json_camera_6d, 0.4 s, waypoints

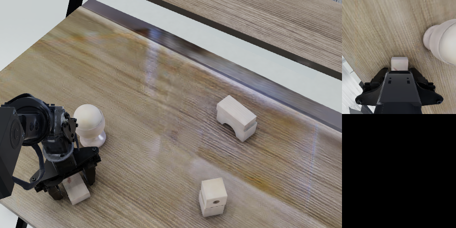R -149 103 646, 0 59 80, 86 -41 30, 41. Camera 593, 0 -60 -80
{"arm": {"position": [-0.149, 0.103, 0.646], "rotation": [-0.512, -0.689, 0.513, 0.859, -0.413, 0.302], "gripper": 0.041}}

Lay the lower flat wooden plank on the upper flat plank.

{"arm": {"position": [-0.142, 0.075, 0.614], "rotation": [-0.520, -0.689, 0.505, 0.854, -0.412, 0.318], "gripper": 0.050}}
